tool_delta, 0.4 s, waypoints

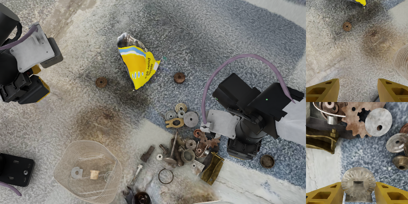R 207 768 178, 2 100 -2, 32 2 95, 32. L -233 608 272, 35 91 20, 48 0 -88, 42. Camera 842, 0 94 34, 100 0 0

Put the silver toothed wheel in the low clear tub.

R641422405499521496468 L500500500500500500501
